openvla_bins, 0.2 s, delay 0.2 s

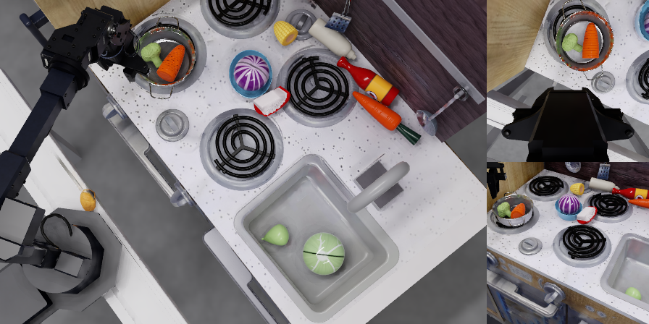R -179 -140 935, -2 18 98, 91 42 -6, 36. Camera 1027, 0 -18 -98

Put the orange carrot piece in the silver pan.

done
